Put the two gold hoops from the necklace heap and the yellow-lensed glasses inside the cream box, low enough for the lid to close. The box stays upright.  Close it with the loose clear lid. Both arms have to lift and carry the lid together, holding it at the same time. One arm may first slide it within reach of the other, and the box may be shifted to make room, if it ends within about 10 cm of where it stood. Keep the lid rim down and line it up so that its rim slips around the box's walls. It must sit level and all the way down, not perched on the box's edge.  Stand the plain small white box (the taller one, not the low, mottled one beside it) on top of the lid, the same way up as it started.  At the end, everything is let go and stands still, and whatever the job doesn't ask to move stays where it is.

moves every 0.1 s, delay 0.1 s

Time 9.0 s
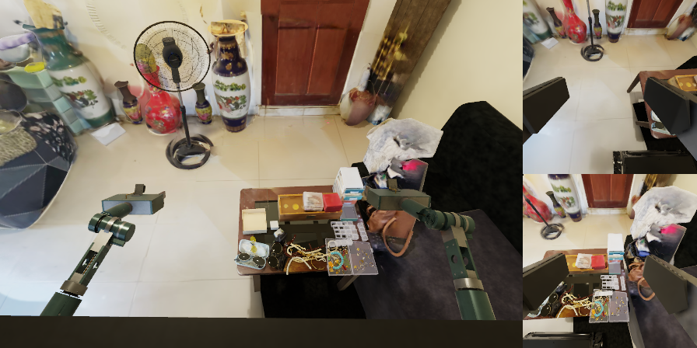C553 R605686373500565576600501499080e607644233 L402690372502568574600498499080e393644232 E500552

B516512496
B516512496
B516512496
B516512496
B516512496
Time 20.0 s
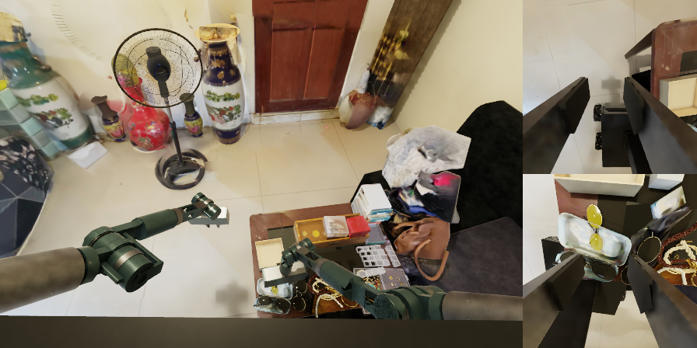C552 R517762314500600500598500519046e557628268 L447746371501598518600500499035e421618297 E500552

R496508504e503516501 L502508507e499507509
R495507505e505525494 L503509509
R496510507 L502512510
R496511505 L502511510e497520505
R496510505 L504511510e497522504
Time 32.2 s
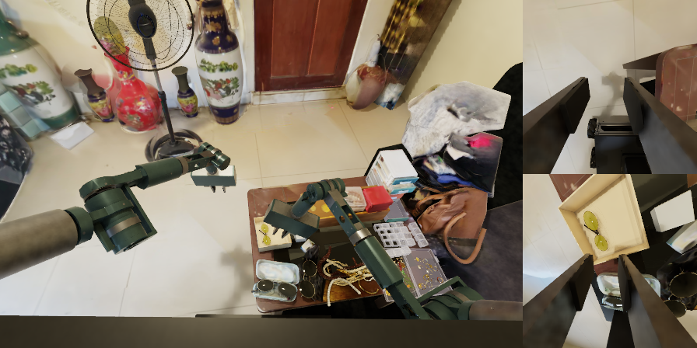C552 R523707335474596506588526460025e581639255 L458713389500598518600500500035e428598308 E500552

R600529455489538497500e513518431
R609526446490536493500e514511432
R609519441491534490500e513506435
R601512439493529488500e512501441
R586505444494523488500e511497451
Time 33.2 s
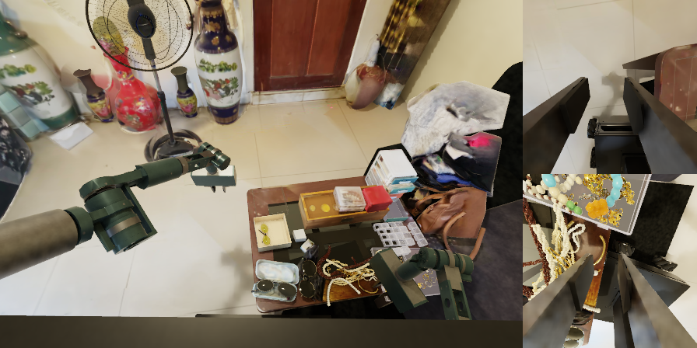C552 R594717295500600499533499406025e590643211 L458713389500598518600500500035e428598308 E500552

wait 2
R501506501500502500500
R502511502500504500500
R503519502500506500500
R503525503500507500500
R502521501499504500500
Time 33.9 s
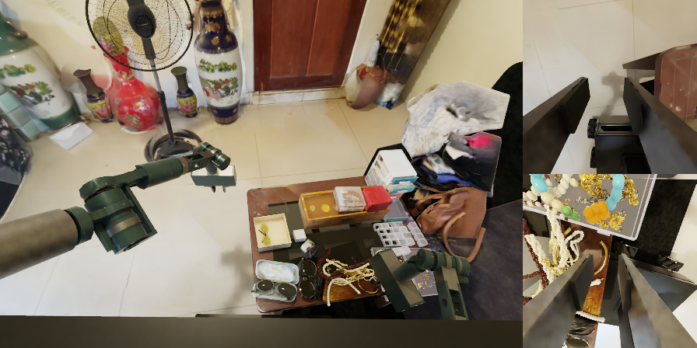C552 R595723297500600500527500404025e589644212 L458713389500598518600500500035e428598308 E500552

R500514500
R500511501
R500510500
R500505500500500500495
R500502500500500500495
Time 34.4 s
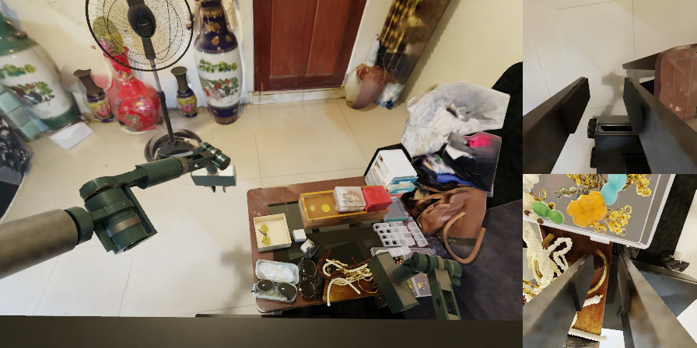C552 R596729297500600499524499403023e588644213 L458713389500598518600500500035e428598308 E500552

R500501500500500500490
R500500500500500500490
R500500500500500500493
R500501500500500500495
R500501500500500500495
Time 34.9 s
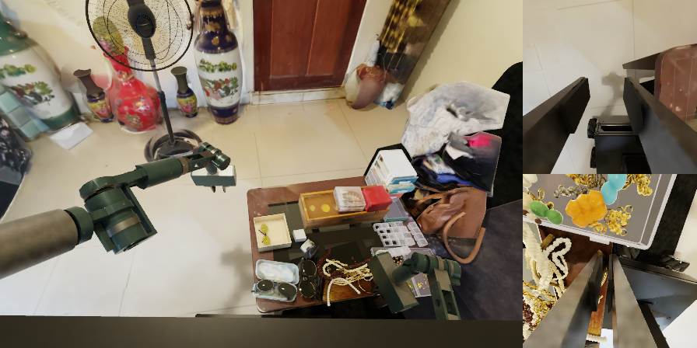C552 R596730297500600499524499403003e588644213 L458713389500598518600500500035e428598308 E500552

hold
hold
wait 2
R500494500
R500489500
R500479500
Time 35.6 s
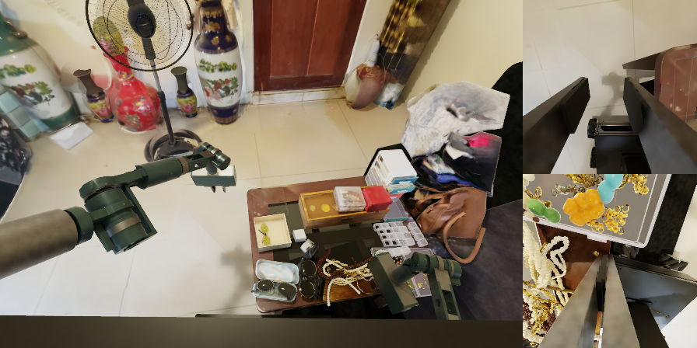C552 R596728297500600499524499403000e588644213 L458713389500598518600500500035e428598308 E500552

R500470500
R500476501
R500484501e507501499
R500492500e507501499
hold
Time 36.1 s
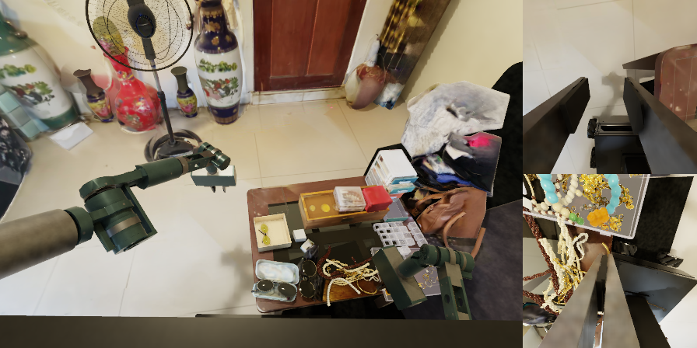C552 R596717297500600499524499403000e589644213 L458713389500598518600500500035e428598308 E500552

hold
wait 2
R499501500500502500524
R499502500500504500524
R497503500500510500511
R495503500500514500500
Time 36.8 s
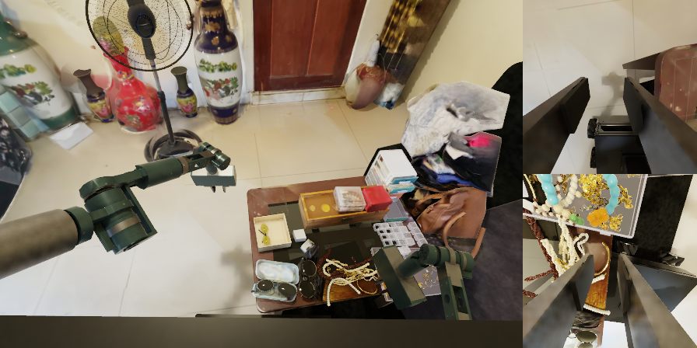C552 R595717297500600499519499402024e588644213 L458713389500598518600500500035e428598308 E500552

R493503500500516500500
R494504500500518500500e491499500
R493504500500519501500e495499500
R494504500500518500500
R494505500500518500500
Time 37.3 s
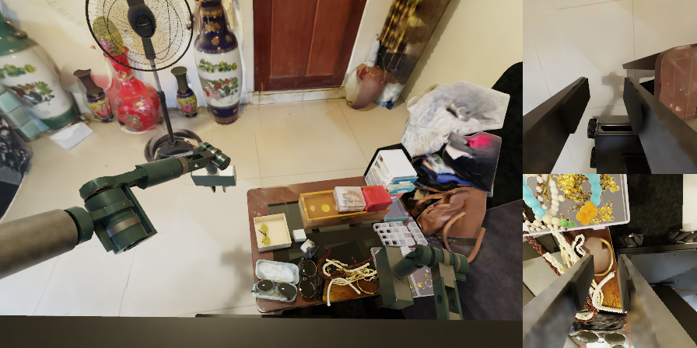C552 R592719298500600500483500401024e582643213 L458713389500598518600500500035e428598308 E500552

R493505500500519500500e495499500
R493504500500518500500e503501499
R495503500500513500500
R496503500500511500500
R496503500500511500500e505501499
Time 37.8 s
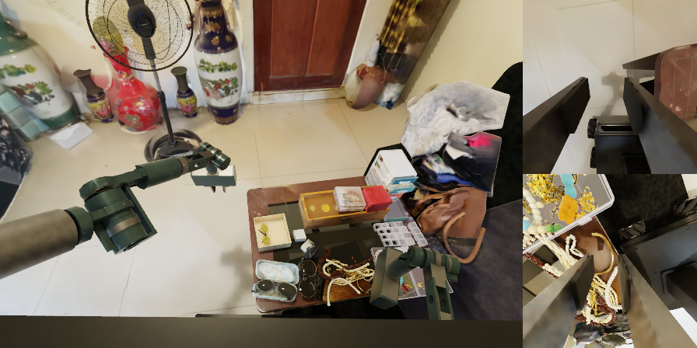C552 R589720298501600500456500410024e578642214 L458713389500598518600500500035e428598308 E500552

R496503499500512500500e511502498
R499502500500509500500
R498501500500506500500
R497501500500505500500e509502499
Re512503499
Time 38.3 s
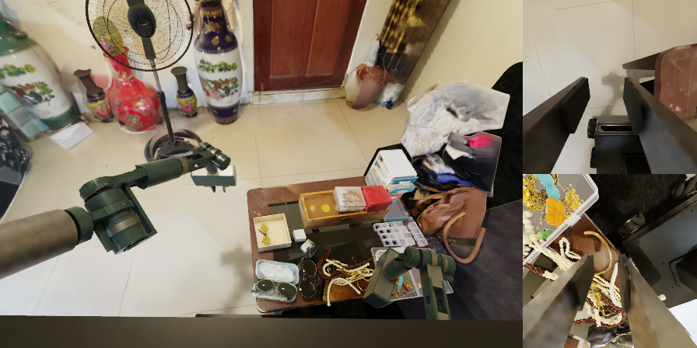C552 R587721298500600500441500419024e579642213 L458713389500598518600500500035e428598308 E500552

hold
hold
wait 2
R500502499500498500495
R499503499500495500495
R498510497500493500500
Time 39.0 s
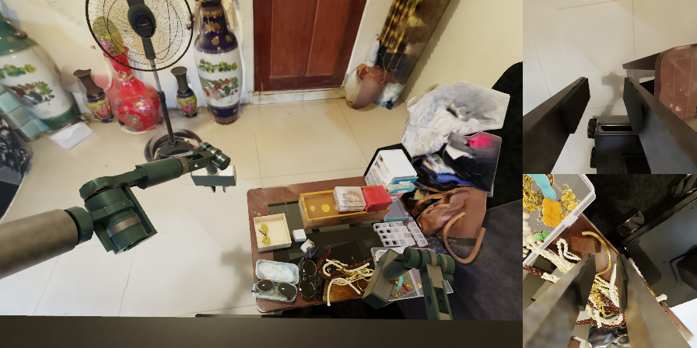C552 R588722298500600500443500418020e582643213 L458713389500598518600500500035e428598308 E500552

R498515497500492500500e518503498
R499515497499495500500e516503500
R502514499
R500511501
R500510500
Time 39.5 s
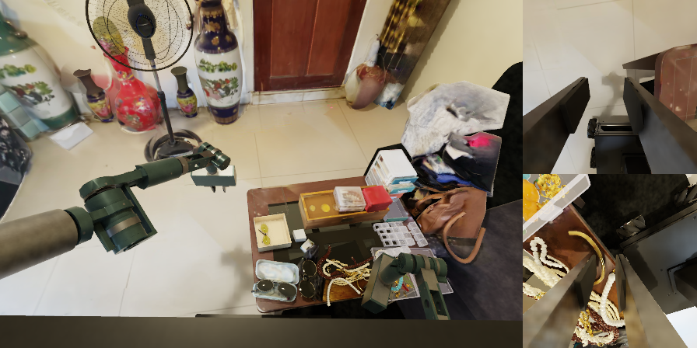C552 R587729296500600499450499413020e587643212 L458713389500598518600500500035e428598308 E500552

R500506500500500500495
R500502500500500500495
R500500500501500500492
R500500500500500500493
R500500500500500500495
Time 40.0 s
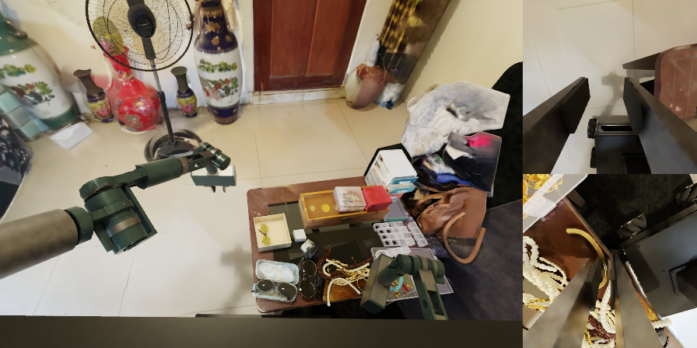C552 R587731296500600499450499413007e587643213 L458713389500598518600500500035e428598308 E500552

R500500500500500500495
hold
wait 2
R500495500500500500505
R500489500
R500477501
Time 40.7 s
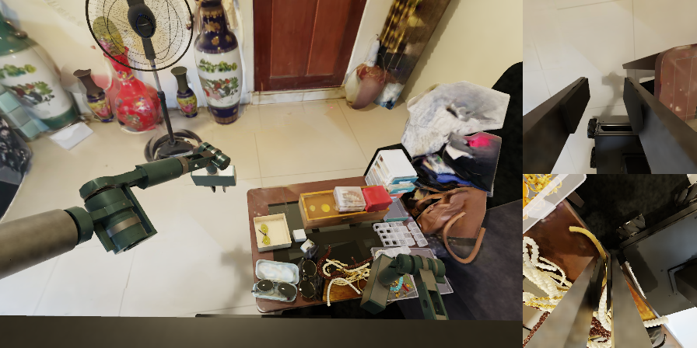C552 R587728297500600499450499413005e587643212 L458713389500598518600500500035e428598308 E500552

R500467501
R500474501
R500483500
R500492500
Re505501499
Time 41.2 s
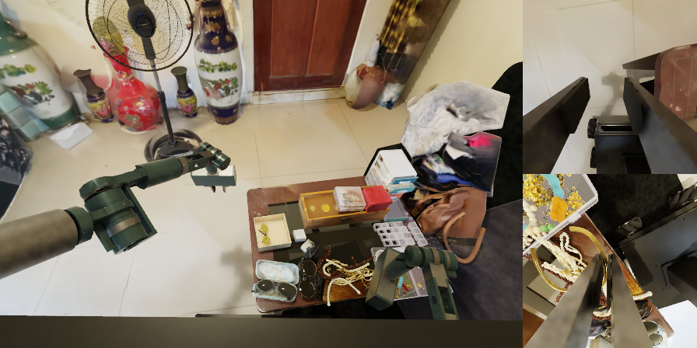C552 R587717297500600499451499413005e587643212 L458713389500598518600500500035e428598308 E500552

Re505501500
hold
hold
hold
R498501502500499501500e500501501
R490502508501495502500e500501505
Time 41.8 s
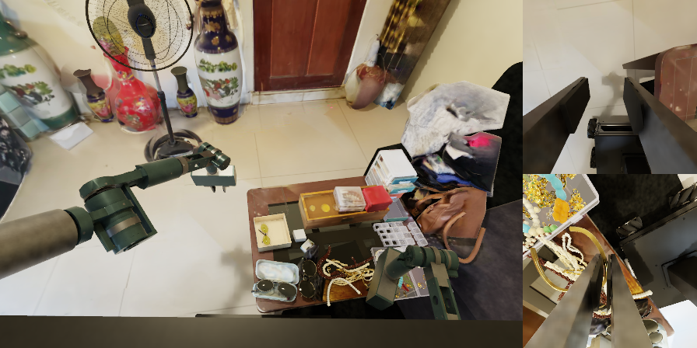C552 R586717297500600499450499413005e588644213 L458713389500598518600500500035e428598308 E500552

R479502515502490504500e500502511
R468502523503484506500e499503518
R459501529504479506500e499504524
R451500533505476507500e499503528
R445498535506472508500e500503533
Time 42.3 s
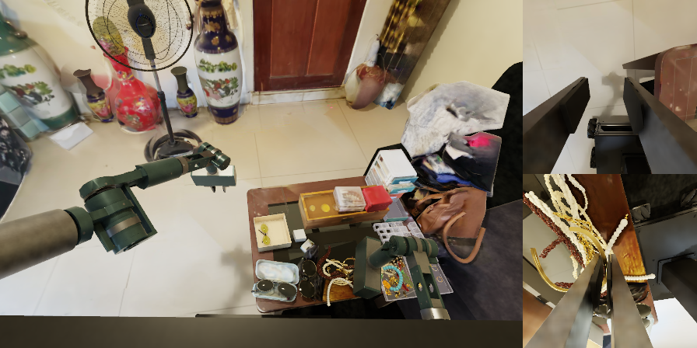C552 R571718307491600503476500403005e588644220 L458713389500598518600500500035e428598308 E500552

R442496536507469507500e500501536
R440494535509466506500e500500539
R439492533509464506500e500498541
R442492529509463505500e500495543
R446492527511463503500e501493543
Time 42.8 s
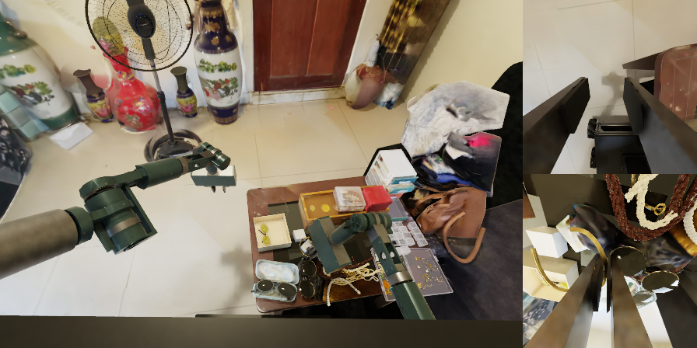C552 R537715326474596506543517411005e588644242 L458713389500598518600500500035e428598308 E500552

R452493524511464501500e501491543
R459494522510464499500e501488544
R467496520510465498500e501486543
R475498519510467497500e502485539
R483500519510470496500e502484536
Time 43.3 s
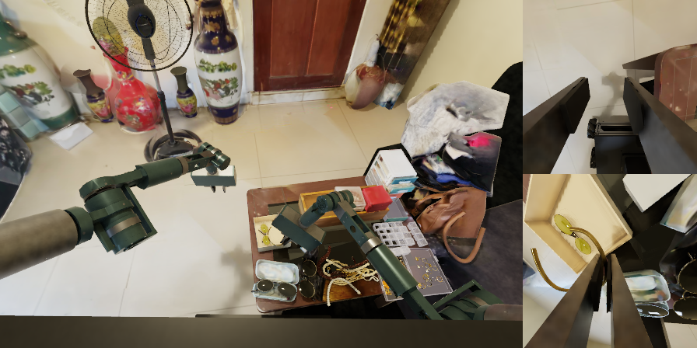C552 R519713335471595505585528455005e589638262 L458713389500598518600500500035e428598308 E500552

R490500519509472495500e502484533
R496501518508475495500e502484530
R500501518507479495500e502485526
R504502516506482495500e502486522
R505501515505486495500e502488518
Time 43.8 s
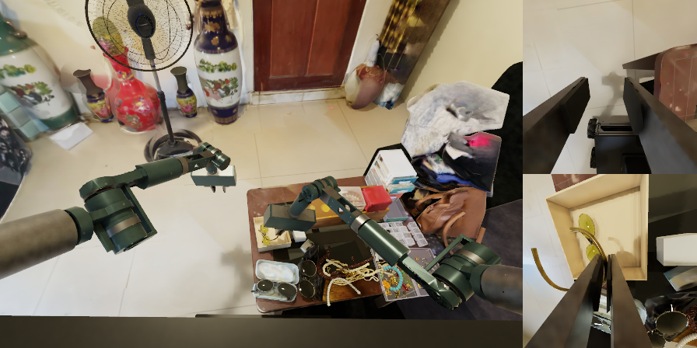C552 R515714345476597506597523506005e590630278 L458713389500598518600500500035e428598308 E500552

R505501511504490496500e501491513
R504501507502494498500e501496507
R502501503e500499502
hold
hold
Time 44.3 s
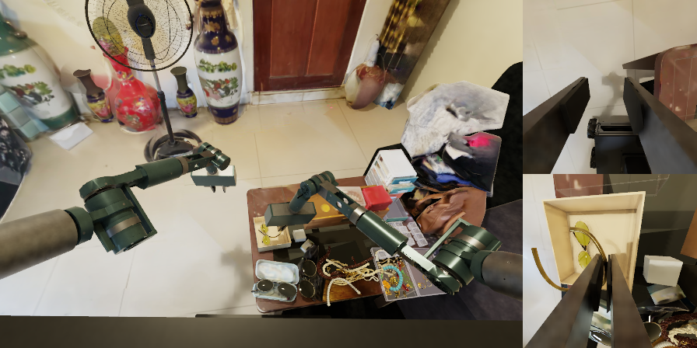C552 R517715348480598507597519517005e590627283 L458713389500598518600500500035e428598308 E500552

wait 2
R499504501
R498509501
R498513500
R499516500
R500515500
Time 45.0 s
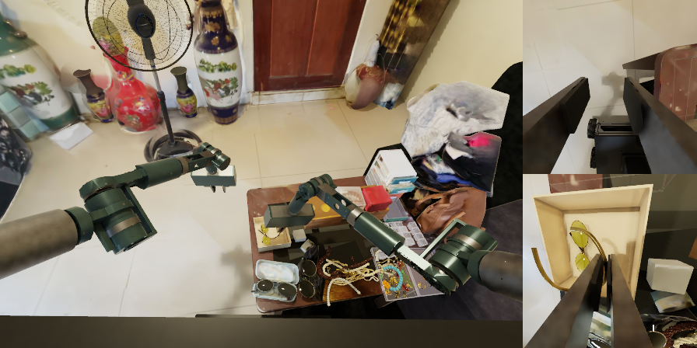C552 R517720348479598507597519517005e588627283 L458713389500598518600500500035e428598308 E500552

R500512500
R500511500
R500512500
R500511500
R499509499
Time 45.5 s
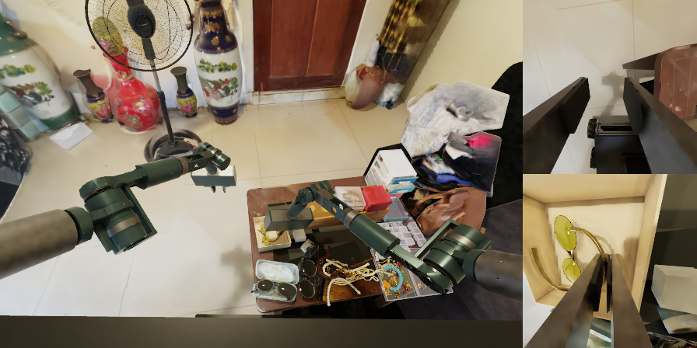C552 R517726349479598507597519517005e585626283 L458713389500598518600500500035e428598308 E500552

R499505500500500500514
R500501500500500500514
R500500500500500500506
hold
hold
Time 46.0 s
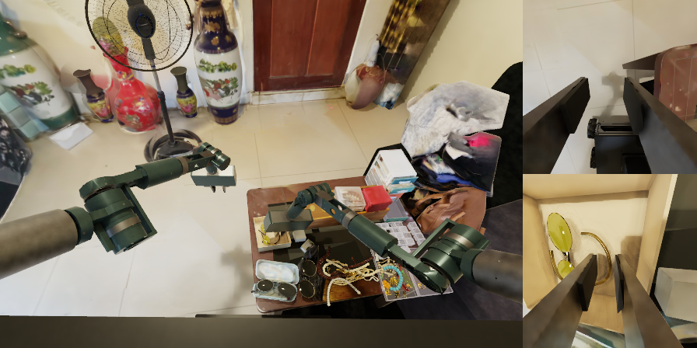C552 R516727348479598507597519517018e584626283 L458713389500598518600500500035e428598308 E500552

hold
R500494500
R500487500
R500484501
R501484500
R500487500501500500506
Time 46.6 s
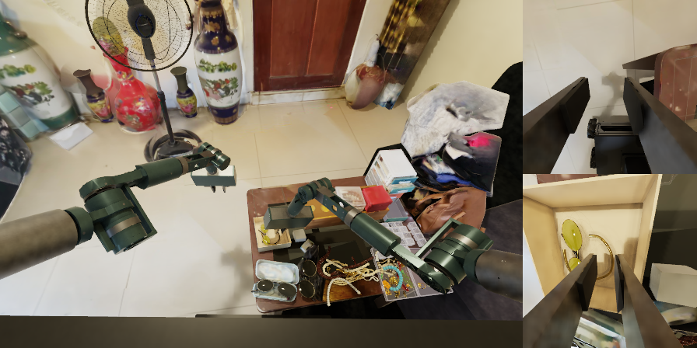C552 R516721349480598507597519517018e586626283 L458713389500598518600500500035e428598308 E500552

R500490501501500500506
R500492500
R501492500
R500495500
Re502498504
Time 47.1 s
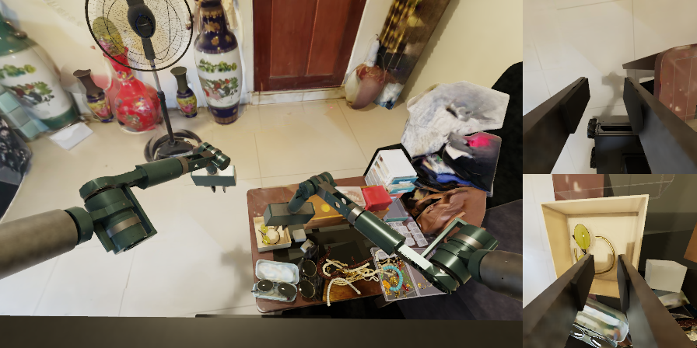C552 R516716349480598508597519517023e589627283 L458713389500598518600500500035e428598308 E500552

Re502498504
hold
hold
hold
R506501499500499499500e505501500
R520501496501497497500e519503499
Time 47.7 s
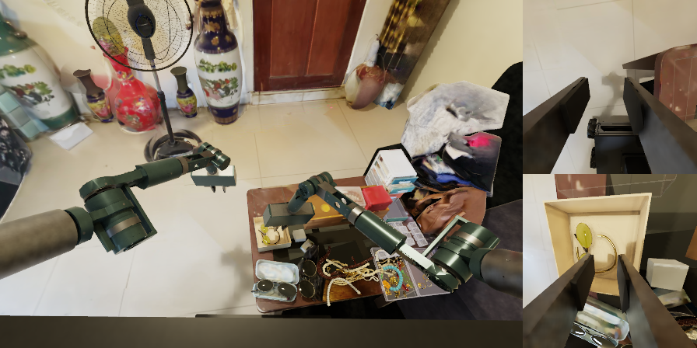C552 R517716348480598508597519517023e593627283 L458713389500598518600500500035e428598308 E500552

R538502489502494495500e537506496
R552504476503490492500e552506492
R560506461501488490500e561503488
R562507446499486490500e564499485
R561506437497486491500e563495483
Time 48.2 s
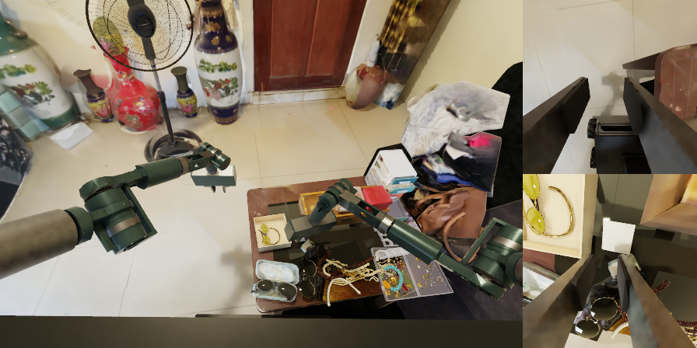C552 R542717333492599507593505536023e614627279 L458713389500598518600500500035e428598308 E500552

R556505434495487492500e556492484
R545503443495490494500e543491487
R528501463496494496500e526493491
R512501485498497498500e509498497
R503501497
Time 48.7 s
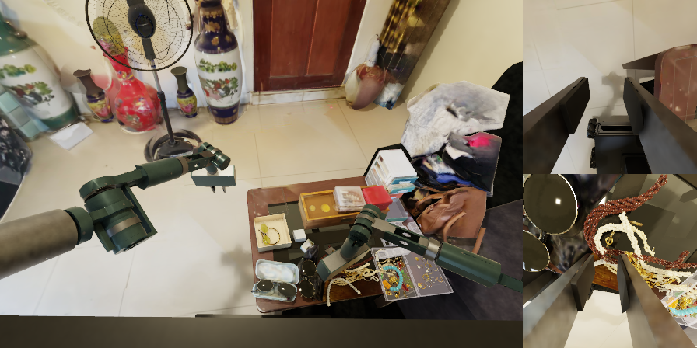C552 R561718310501600499587500549023e634624274 L458713389500598518600500500035e428598308 E500552

hold
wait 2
R499506502
R498511504
R498519504
R498524504
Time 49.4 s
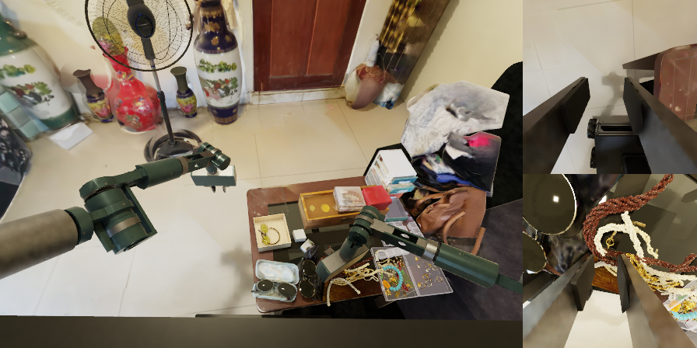C552 R561721310500600499587500550023e633625273 L458713389500598518600500500035e428598308 E500552

R499520501
R499514500
R500511500
R500509500
R500505500500500500495
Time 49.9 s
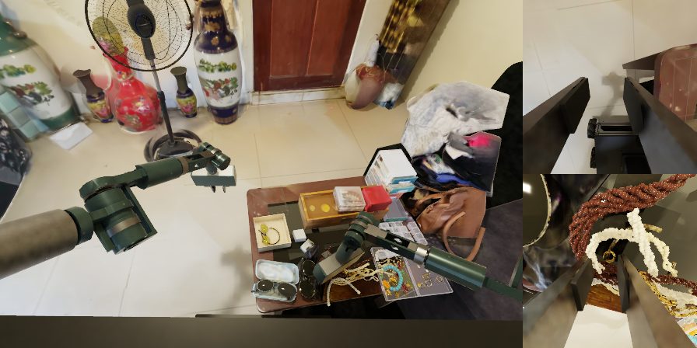C552 R560729311500600499587500550023e630627272 L458713389500598518600500500035e428598308 E500552

R500502500500500500495
R500500500500500500490
R500500500500500500491
R500501500500500500494
R500501500500500500495
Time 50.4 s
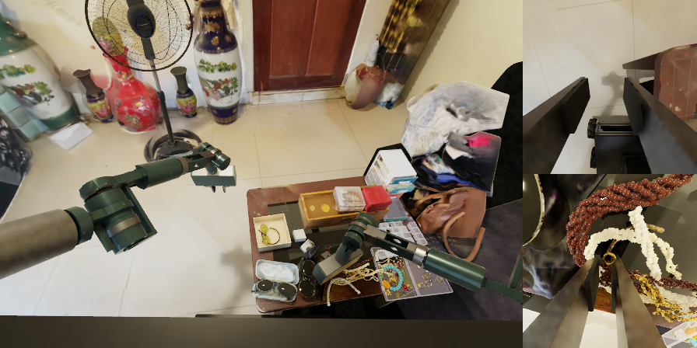C552 R560730311500600499587500550006e630627272 L458713389500598518600500500035e428598308 E500552

R500500500500500500495
R500500500500500500495
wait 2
R500496500500500500505
R500490500
R500478501
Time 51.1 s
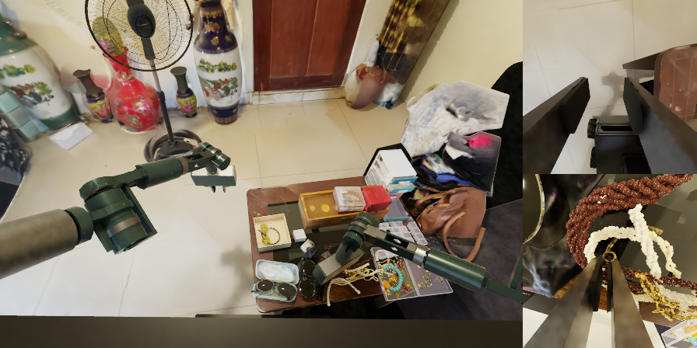C552 R560729311501600499587500550005e630627273 L458713389500598518600500500035e428598308 E500552

R500468501
R500464502
R500465501
R501475501
R500485502
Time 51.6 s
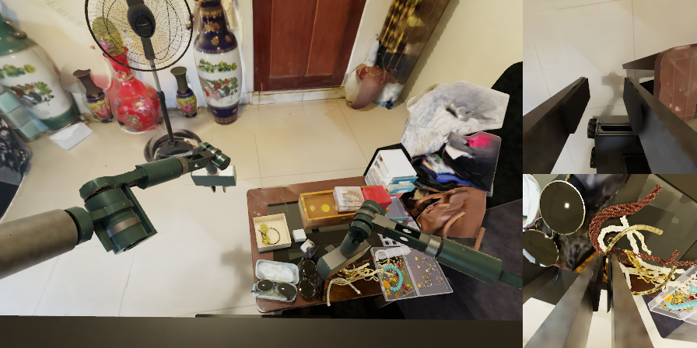C552 R560713310500600499587500550005e634623275 L458713389500598518600500500035e428598308 E500552

R500493501
hold
hold
hold
R497501503501501500500e498501501
R489504512501503501500e490502504
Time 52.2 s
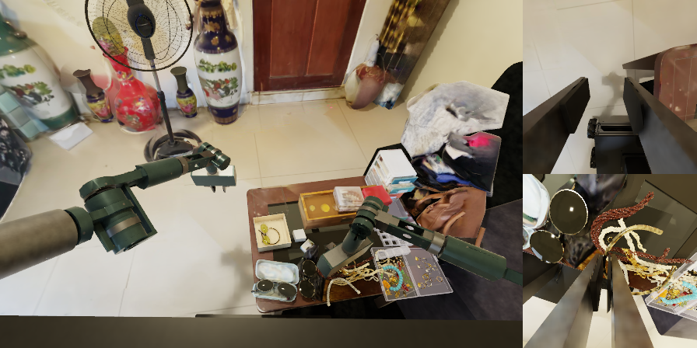C552 R560710311501600499587500549005e633622277 L458713389500598518600500500035e428598308 E500552

R478506523501505503500e481504509
R468507532502506505500e472504513
R459507538502507506500e464503516
R453507540502509506500e456502518
R447505541501510506500e451499519
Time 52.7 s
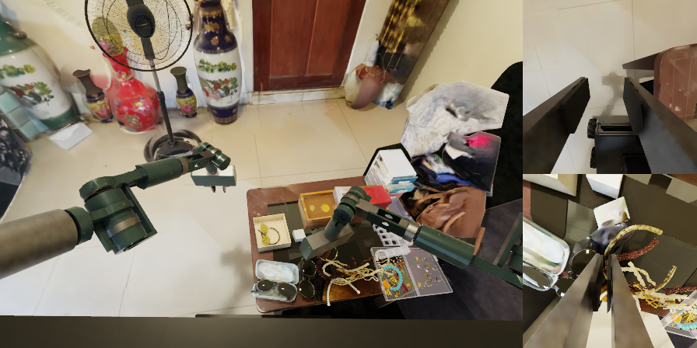C552 R545714326493600503592505540005e622623282 L458713389500598518600500500035e428598308 E500552

R445503538501509506500e448496518
R444501534501509506500e448493516
R446500528500508506500e450491513
R450498523500507506500e453489511
R456498516500506505500e459489508
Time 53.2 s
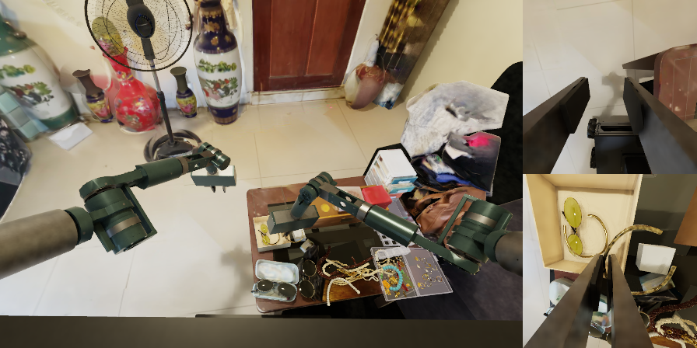C552 R518715344484598506596515524005e597621290 L458713389500598518600500500035e428598308 E500552

R464498510500505503500e465489505
R473498506500504502500e473491503
R483498503e484495502
R494500501e494498501
hold
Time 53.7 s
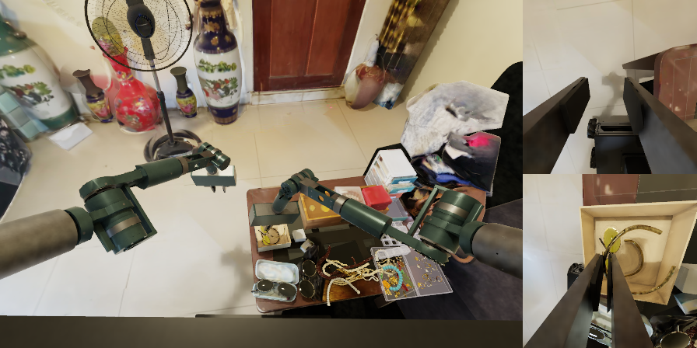C552 R504714348480598508597519517005e582616292 L458713389500598518600500500035e428598308 E500552

hold
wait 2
R499506499
R499512499
R499516499
R499517499
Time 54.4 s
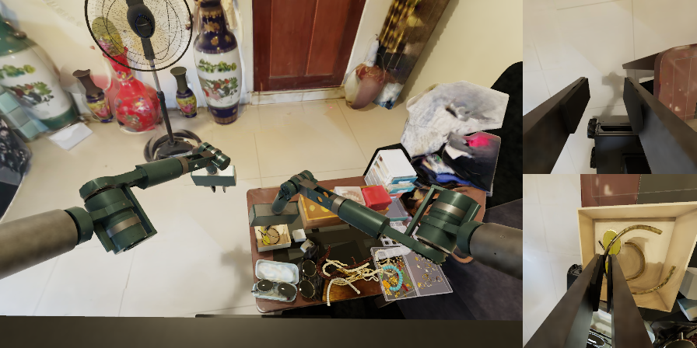C552 R504718349480598508597519517005e580616292 L458713389500598518600500500035e428598308 E500552

R500514499
R500511499
R500506499500500500514
R500502499500500500514
R500501500500500500506
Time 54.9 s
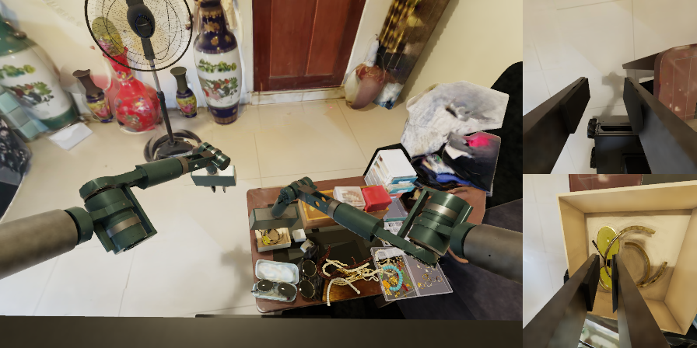C552 R504723349480598508597519517018e577616291 L458713389500598518600500500035e428598308 E500552

hold
hold
hold
R500497500
R500494500
R500493500
